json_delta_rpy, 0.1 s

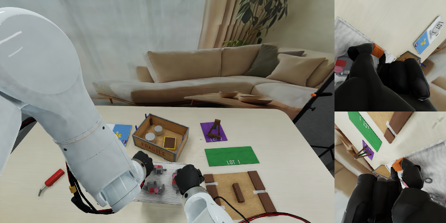R 316 -95 100, 18 -6 -98, -98 -9 -17, 24, tips -5 -136 191, -4 -166 189, -20 -127 109, -5 -129 101, 11 -125 93. L 331 102 100, -16 10 -98, 99 -4 -16, 21, tips -21 120 189, -24 152 183, -33 122 110, -15 126 104, -3 128 97. Camera 82 -11 704, 72 1 -70, 0 -100 -1

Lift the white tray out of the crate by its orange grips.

{"right": {"position": {"x": -0.6, "y": -1.0, "z": -12.3}, "grip": 0.08}, "left": {"position": {"x": -1.2, "y": -0.9, "z": -12.5}, "grip": 0.04, "index": {"index_x": 0.6, "index_y": -0.9, "index_z": -0.6}}}
